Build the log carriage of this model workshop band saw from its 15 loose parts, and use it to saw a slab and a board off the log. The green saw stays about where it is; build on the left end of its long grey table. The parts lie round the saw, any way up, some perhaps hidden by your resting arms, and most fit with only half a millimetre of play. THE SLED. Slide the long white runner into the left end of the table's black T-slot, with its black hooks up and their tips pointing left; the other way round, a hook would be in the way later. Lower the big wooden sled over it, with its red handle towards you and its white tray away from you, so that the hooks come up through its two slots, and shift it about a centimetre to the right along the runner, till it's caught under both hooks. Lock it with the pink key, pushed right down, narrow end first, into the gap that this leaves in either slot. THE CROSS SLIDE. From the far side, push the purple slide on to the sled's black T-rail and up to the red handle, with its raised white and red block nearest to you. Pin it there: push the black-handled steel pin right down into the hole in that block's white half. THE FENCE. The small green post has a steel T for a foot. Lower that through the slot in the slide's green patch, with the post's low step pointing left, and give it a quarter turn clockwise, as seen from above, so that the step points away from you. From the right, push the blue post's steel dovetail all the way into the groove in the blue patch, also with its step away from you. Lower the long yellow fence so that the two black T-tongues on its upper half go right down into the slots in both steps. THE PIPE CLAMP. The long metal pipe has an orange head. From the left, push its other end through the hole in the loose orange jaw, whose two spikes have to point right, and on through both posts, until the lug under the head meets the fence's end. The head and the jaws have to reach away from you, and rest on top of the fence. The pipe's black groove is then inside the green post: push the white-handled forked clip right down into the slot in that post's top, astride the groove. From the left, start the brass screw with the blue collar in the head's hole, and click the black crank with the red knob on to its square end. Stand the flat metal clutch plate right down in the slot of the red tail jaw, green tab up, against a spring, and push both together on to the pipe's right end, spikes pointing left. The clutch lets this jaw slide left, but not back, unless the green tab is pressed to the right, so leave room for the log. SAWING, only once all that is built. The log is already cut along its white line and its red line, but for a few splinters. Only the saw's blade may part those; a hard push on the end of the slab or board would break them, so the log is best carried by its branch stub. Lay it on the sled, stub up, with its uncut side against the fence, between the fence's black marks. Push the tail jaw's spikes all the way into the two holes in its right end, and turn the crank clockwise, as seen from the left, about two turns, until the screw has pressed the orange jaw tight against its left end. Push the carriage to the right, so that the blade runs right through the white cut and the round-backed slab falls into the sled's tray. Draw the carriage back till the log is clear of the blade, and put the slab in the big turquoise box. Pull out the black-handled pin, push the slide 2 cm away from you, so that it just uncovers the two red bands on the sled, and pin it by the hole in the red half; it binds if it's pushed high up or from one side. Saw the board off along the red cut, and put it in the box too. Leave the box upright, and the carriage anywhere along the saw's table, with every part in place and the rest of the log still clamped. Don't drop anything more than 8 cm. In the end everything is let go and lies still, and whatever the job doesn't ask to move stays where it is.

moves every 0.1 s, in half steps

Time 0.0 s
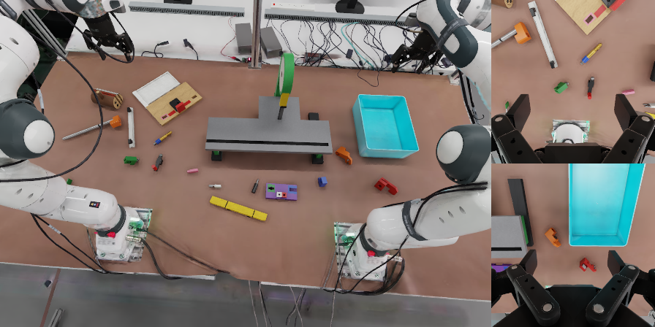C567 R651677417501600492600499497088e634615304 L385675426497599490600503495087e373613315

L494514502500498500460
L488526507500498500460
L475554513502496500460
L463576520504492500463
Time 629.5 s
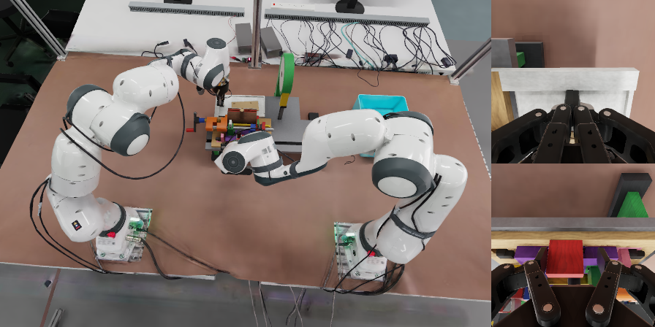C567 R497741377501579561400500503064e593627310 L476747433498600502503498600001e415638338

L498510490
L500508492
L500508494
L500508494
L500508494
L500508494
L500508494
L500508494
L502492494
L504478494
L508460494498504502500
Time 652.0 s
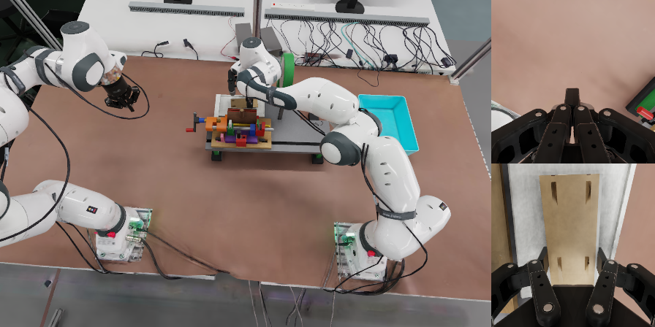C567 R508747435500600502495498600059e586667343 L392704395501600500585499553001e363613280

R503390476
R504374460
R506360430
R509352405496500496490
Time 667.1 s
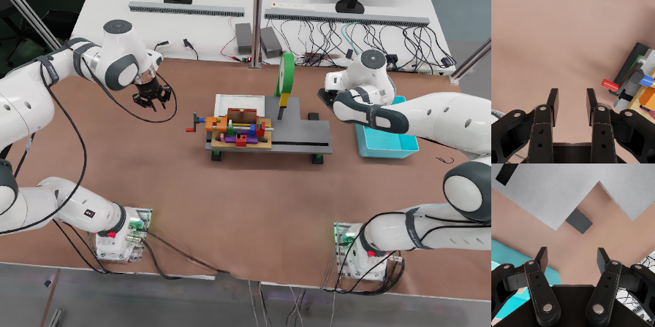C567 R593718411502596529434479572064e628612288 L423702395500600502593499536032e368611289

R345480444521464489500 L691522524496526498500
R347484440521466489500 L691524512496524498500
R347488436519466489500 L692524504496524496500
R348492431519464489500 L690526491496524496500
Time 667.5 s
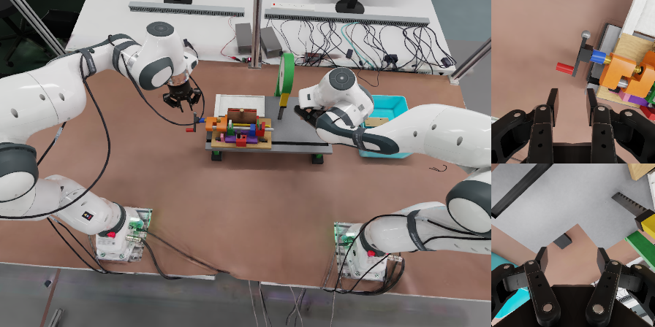C567 R569716401503592538420479557064e626612283 L450704394499600502597500523032e377611301

R348496429519464489500 L687526483496526496500
R350500425519464487500 L677530477496524496500
R348504423517466487500 L669532476496524498500
R346508422515466487500 L651538478498522498500
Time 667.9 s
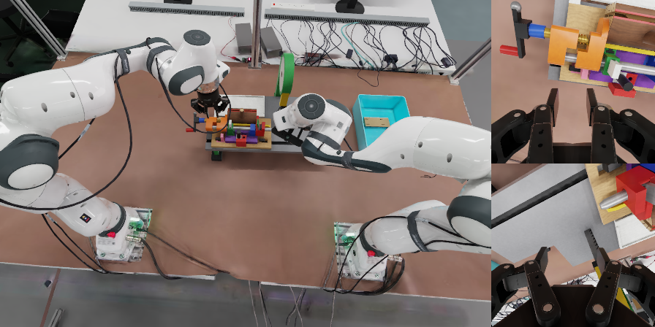C567 R548716388502588548410481539064e623612281 L475706387501600500599499510032e385613309

R344512424513466485500 L635544483498520500500
R344516432513468483500 L614552490498518500500
R343518438511470483500 L600556495500514500500
R347522448507472486500 L580564502500512500500
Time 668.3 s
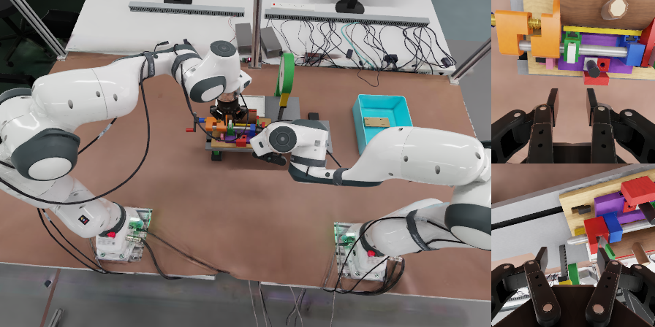C567 R528716375502582557403488521064e619613283 L490711383501600500600499501032e393617316

R353526453505474486500 L566568505500512500500
R366530465503478488500 L546568508500508500500
R374534470503480488500 L535566510
R389540482501484490500 L525556513
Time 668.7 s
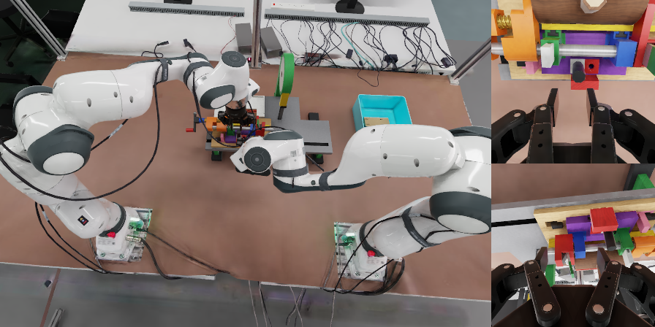C567 R512719368502579561401495509064e612615291 L495719382500600499600500497032e398619320

R401544487500486492500 L519546513
R418548498498490494500 L515532511
R430550505498490494500 L512524509
R447550515498494496500 L512520507
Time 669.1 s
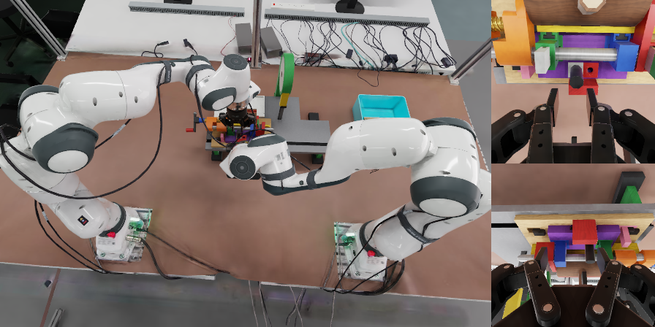C567 R504724367502578563400500503064e605618299 L496721382500600499600500497032e399620321

R459548522 L510518507
R469542520 L510518507
R473534517 L510518507
R474524509 L510518507
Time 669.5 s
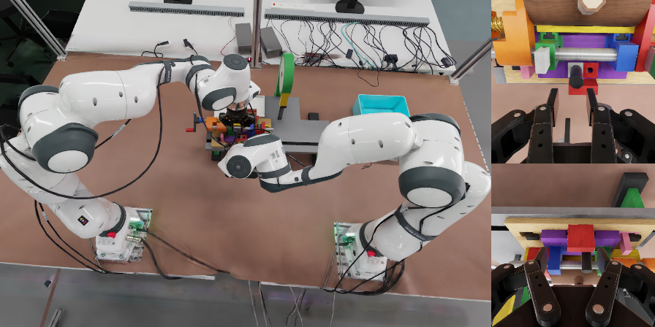C567 R502729370503578563400501503064e602621304 L496721382500600499600500497032e399620321

R474516503 L510518507
R476510499 L510518505
R476510499 L508516504
R480510499 L504510502
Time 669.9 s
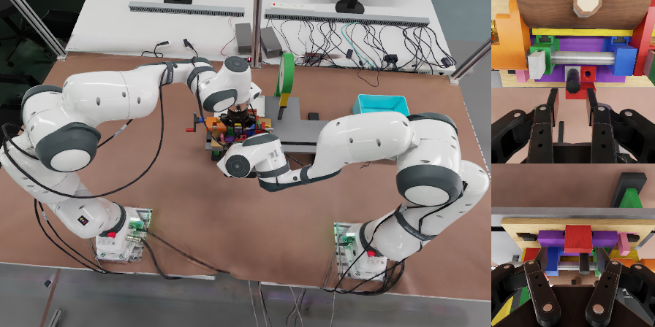C567 R501729370502578563400501503064e601621305 L497723383501600499600499497032e400621322

R484510501 L502504502
R486510501
R486510501 L502498504
R486510501
R486510501
R486510501
R486508501
R488508499
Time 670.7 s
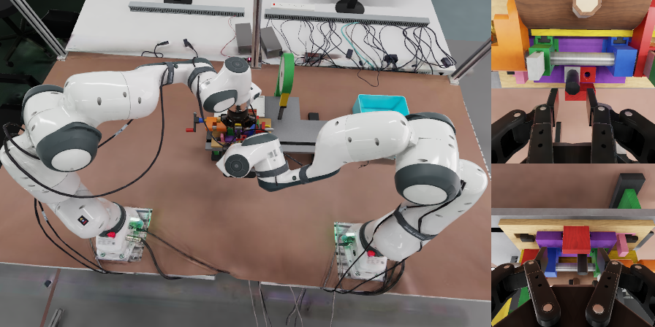C567 R500730370502578562400500503064e601622305 L497724383501600500600499497032e400621322

R490506499
R492504498
R494502498
R496502498
R496502498
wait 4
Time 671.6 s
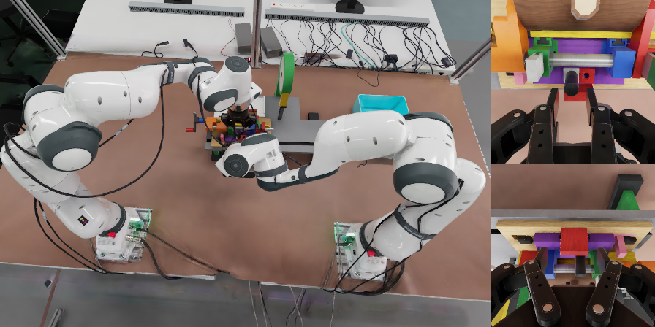C567 R499731370502579562400500502064e600622306 L498724383501600500600499497032e400621322

hold
R498504502 L498502498
R498508504 L498506498
R499518510 L498510498
R499526514 L498512498
R499532516 L498516500
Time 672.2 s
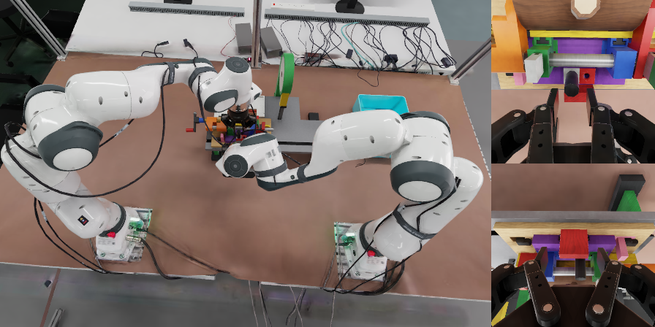C567 R499733372502578562400500503064e599623307 L497724383500600499600500497032e400621323

R499536518 L498516500
R497538518 L500520500
R495536516 L500524500
R493526510 L500522498
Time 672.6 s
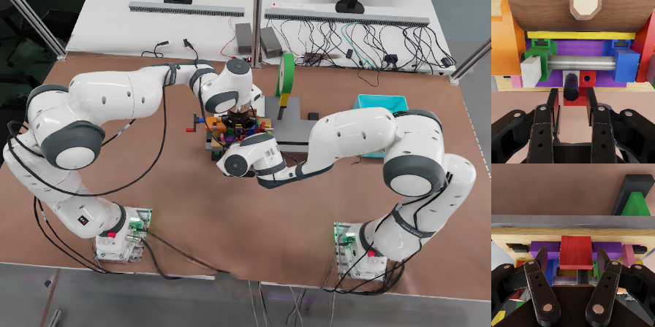C567 R500738374503578562400501503064e598625311 L498727384500600499600500497032e401622323

R492522508 L498522498
R492518506 L496522496
R492518508 L496522496
R494514504 L494516496
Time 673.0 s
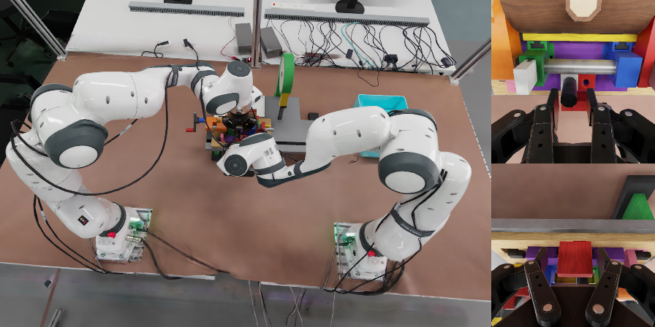C567 R500741376503578562400501503064e596627312 L498729384500600499600500497032e402623324

R494514504 L494516494
R494514506 L494518494
R494512504 L494516494
R494512504 L492516494
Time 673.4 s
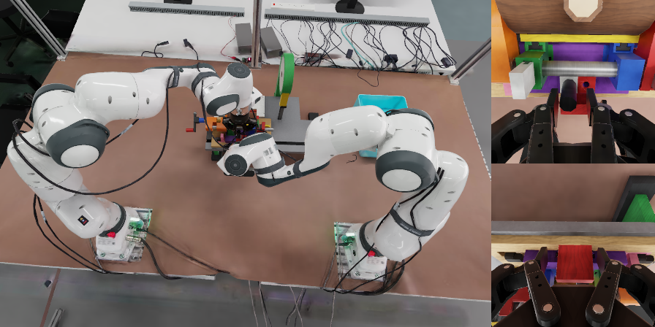C567 R500743377503578562400501503064e596628314 L498731384500600499600500497032e402623325

R494512504 L492516494
R494508502 L492512494
R494504500 L492510494
R496502500 L492508494
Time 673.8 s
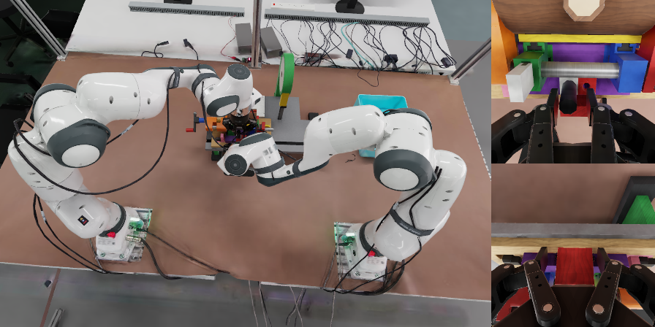C567 R500744377503578562400501503064e595628314 L498732384500600499600500497032e402623325

R496500498 L494506496
L492504494
L492500496
L494498496
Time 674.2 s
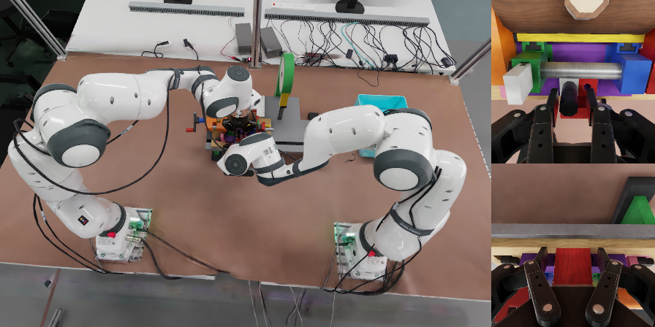C567 R499744377502579562400500503064e595628314 L498733384501600499600499497032e402623325

L494496498
L494496498
L494496498
L494496498
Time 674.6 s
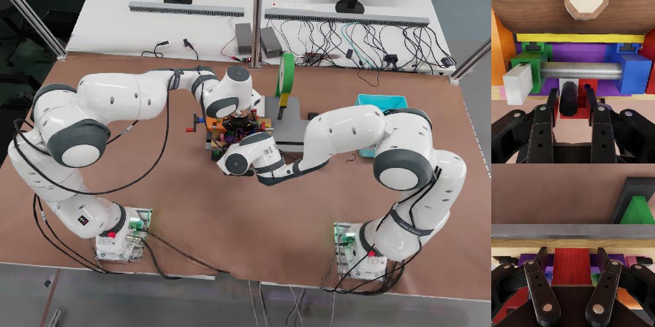C567 R499745377501579562400500502064e595628314 L498733384501600499600499497032e402623325

L494496498
L494494498
L494494498
L494494498
L494492498
L494492498
L494494498
R502496500 L494494498
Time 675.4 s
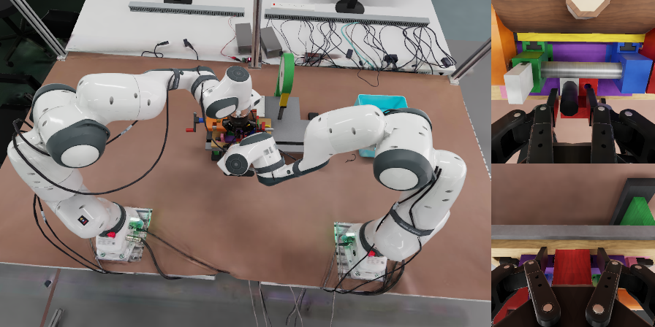C567 R499745377501579562400500502064e595628314 L498733383501600499600499497032e402623325

R502496500 L494496498
R502496500 L496496498
R502496500 L496496498
R502496500 L496494500
R502496500 L496494500
R502496500 L496494500
L496494500
L496496500
L496496498
L496498498
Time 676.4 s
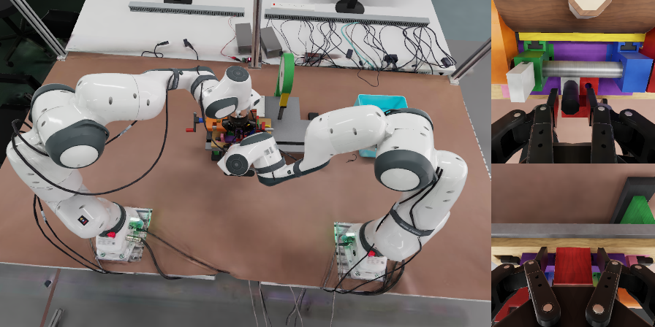C567 R499744377501579562400500502064e595628314 L498733383501600499600499497032e402623325

hold
hold
hold
L500498500500500500469
L500498500500500500469
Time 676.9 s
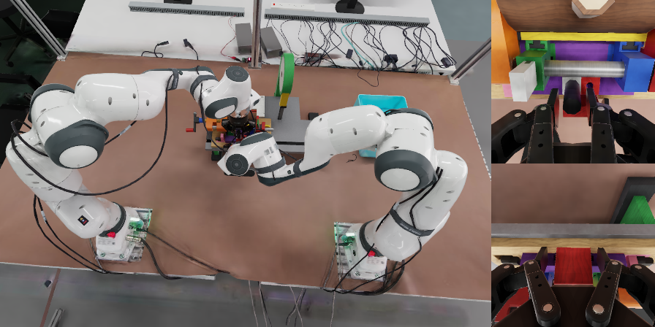C567 R499744377501579562400500502064e595628314 L497733383501600499600499497024e402622324

L500498500500500500470
L500500500500500500483
L500500500500500500483
L500500500500500500483
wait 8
L500494498
L500488500
L500478500
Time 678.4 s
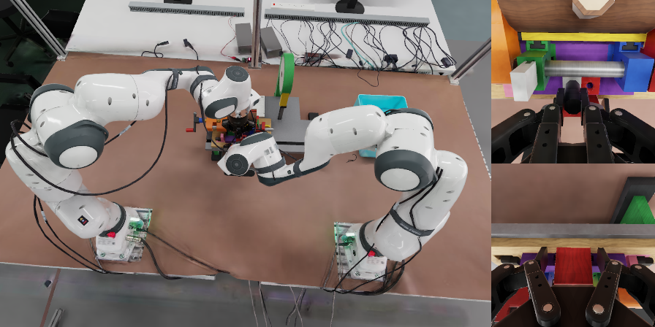C567 R499744377501579562400500502064e595628314 L497732383501600500600499497018e402622324

L500470500
L500462500
L500458498
L502460498
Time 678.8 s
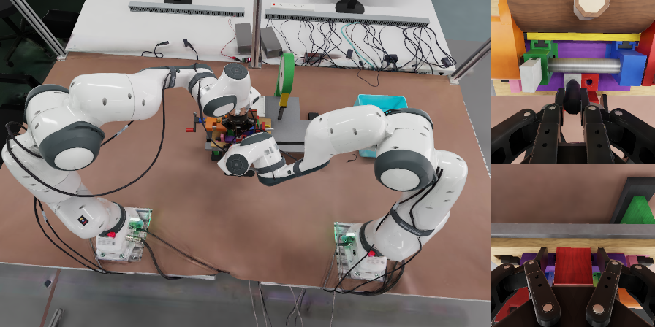C567 R499744377501579562400500502064e595628314 L497728384501600501600499497017e400621323

L502464498
L504470498
L506474498
L508482498
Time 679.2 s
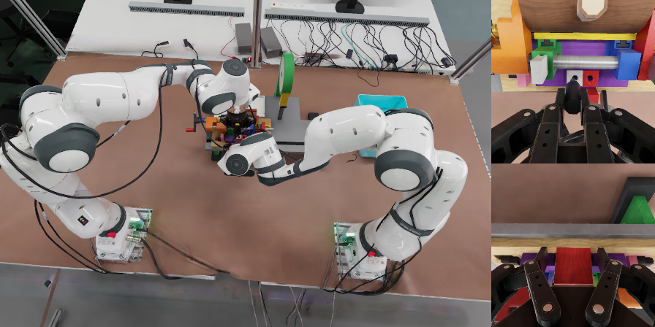C567 R499744377501579562400500502064e595628314 L496724384501600502600499497017e399620321

L508488498
L508492498
L508494498
L510496498
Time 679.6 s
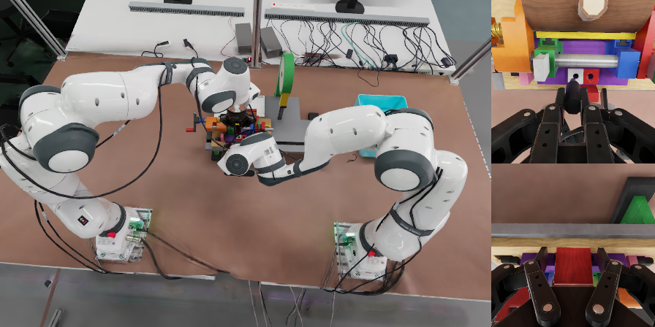C567 R499744377501579562400500502064e595628314 L496723383500600501600500497017e399620321

L510500498
L510504500
L508508500
L508510502
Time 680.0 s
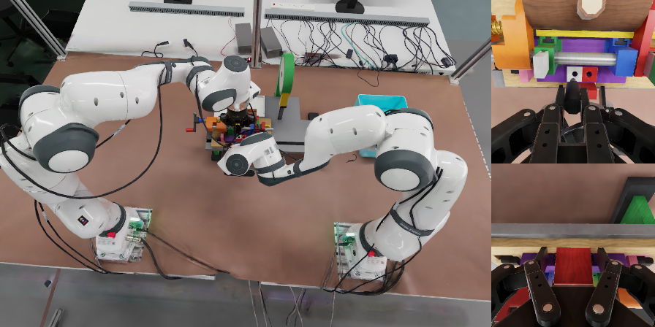C567 R499744377501579562400500502064e595628314 L496722383501600501600499498017e399620321

L508510502
L508510502
L508510502
L508510502
L508508502
L506506502
R498500504 L510504503
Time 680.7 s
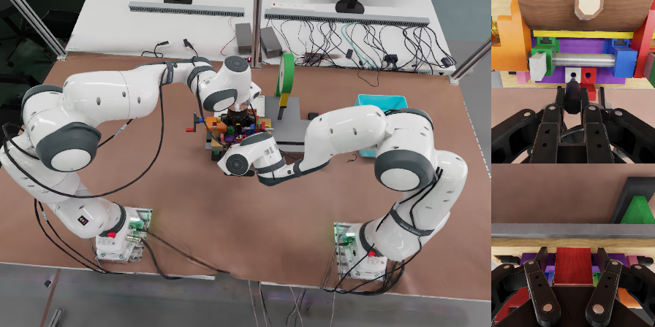C567 R499744377501579562400500502064e595628314 L497723383501600500600499498017e400621322

R498502508 L512502507
R499502514 L514500509
R499500516500502500500 L517500511
R497500518 L519500513
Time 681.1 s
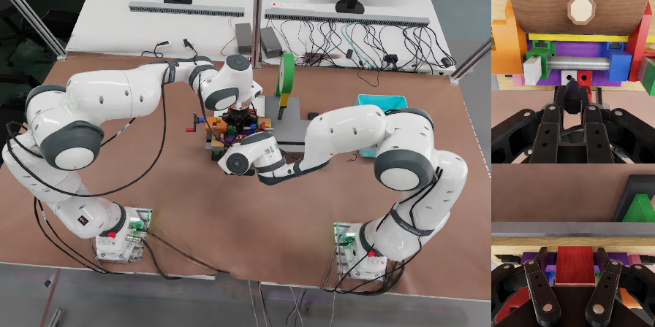C567 R500744378502578562400500503064e596628314 L499723385501600499600499498017e401622323

R495500518 L519502515502500500490
R495502518498502500500 L519502515
R495502522 L517502515
R495502526 L517502515
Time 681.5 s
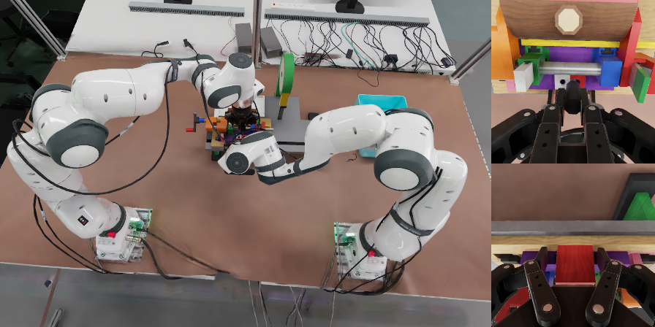C567 R500744379502578562400500503064e595628314 L501723386502600499600498498017e402623325

R496502530500504500500 L517500515
R498500534 L513500513
R498500536 L508500510
R498500536 L504500508504500504490
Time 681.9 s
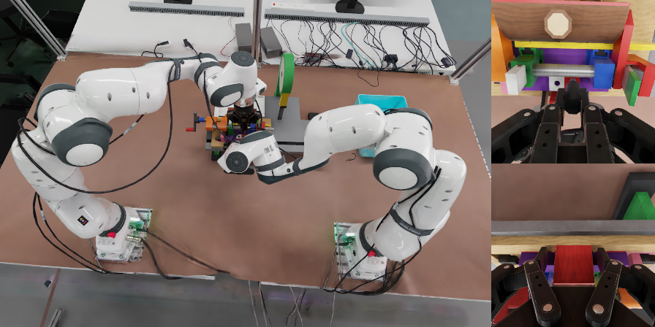C567 R499744379502579562400499504064e595629315 L503723387502600498600498498017e404624326

R500498534 L500500506504500504490
R500498534 L498500506506500504490
R500498532 L498500506506500504490
R502498532 L498500506506500504490
R502498532 L498500508506500504490
R502498532 L498500508506500504490
R502498532 L496500508506500504490
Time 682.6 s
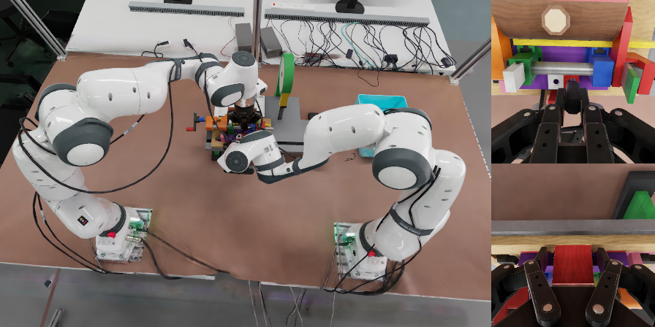C567 R499745380502579562400499504064e595629315 L503723387502600498600498498017e404624327

R502498532 L496500508506500504490
R501498530 L496500508506500504490
R501498524 L496500508506500504490
R501498520 L496500508506500504490
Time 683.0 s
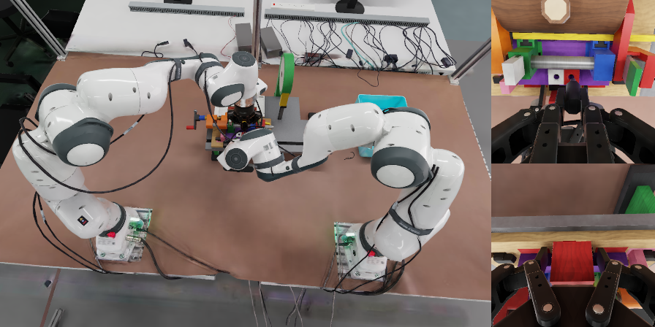C567 R499745382502579562400499505064e595629316 L503723387502600499600498497017e404624326

R503498514 L498500506
R503498512 L500500504
R503498512
R503498512
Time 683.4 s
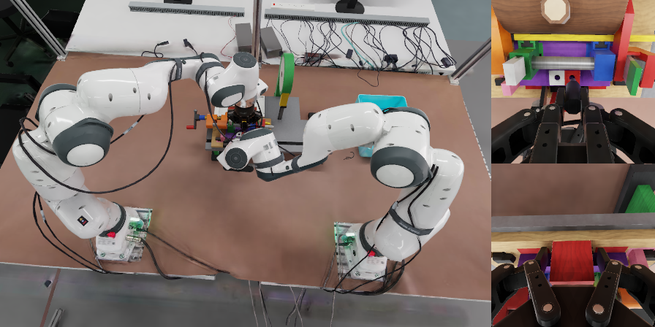C567 R499745382502579562400499505064e595629316 L503723388501600500600499497017e404624326

R503498512
R503498512
R502498510
R502498510
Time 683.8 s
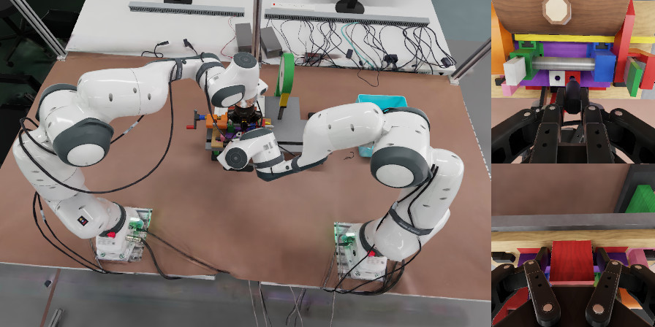C567 R499745382502579562400499505064e595630316 L503723388500600500600500498017e404624326

R502498510
R502498510
R502498510
R503498516
R503498522
R503498524
R503498524
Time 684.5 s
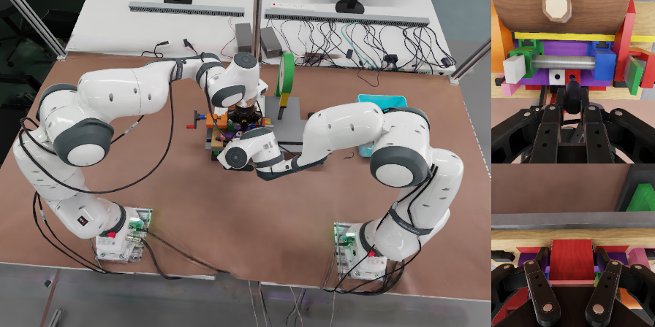C567 R499745383502579562400499505064e595630316 L503723388500600501600500498017e404625326

R503498520
R502498510
R502498500
hold
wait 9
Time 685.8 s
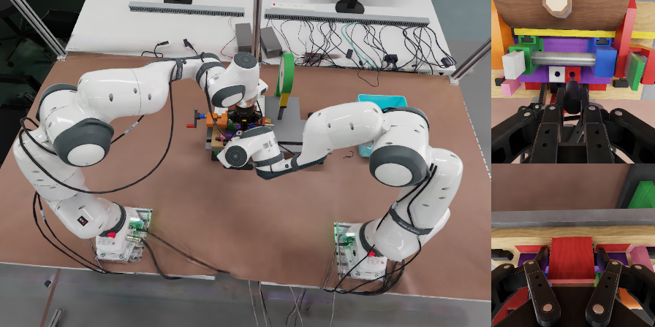C567 R499745384502579562400499505064e595630317 L503723388500600501600500498017e404625326

hold
hold
hold
hold
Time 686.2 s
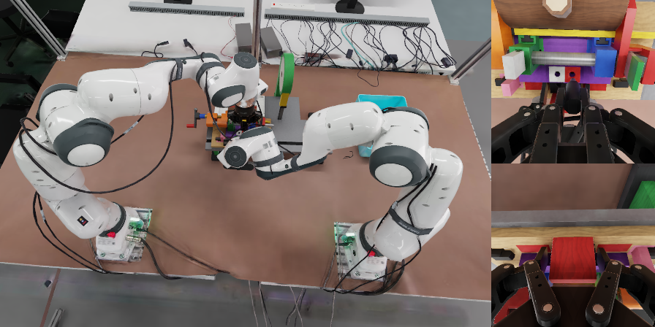C567 R500745384503579562400500505064e595630317 L503723388500600501600500498017e404625326

hold
R500496492 L500502502
R499496484 L500506502
R499494476500496500500 L500510504
R496494468 L500512504
R496492462498494502500 L500512504
